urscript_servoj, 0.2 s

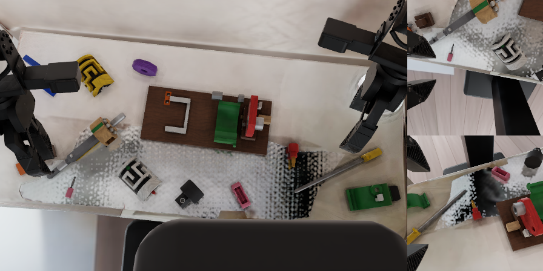R joints -125 -25 158 -105 -90 33 42, 322 -212 130, -42 13 -90, 84 -31 -44, 101. L joints 45 122 13 -121 52 38 -56, 211 329 133, -51 -17 -85, -83 -18 53, 34. Camera 135 36 855, 21 2 -98, 9 -100 0
servoj([-2.1836, -0.4392, 2.7663, -1.8256, -1.5747, 0.5738, 0.7341]) # right
rq_move(17) # right
servoj([0.7794, 2.1293, 0.2212, -2.1140, 0.9145, 0.6578, -0.9761]) # left
rq_move(175) # left

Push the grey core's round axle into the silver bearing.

rq_move(19) # right
servoj([0.7516, 2.0445, 0.2337, -2.1478, 1.0047, 0.7578, -0.8107]) # left
rq_move(179) # left
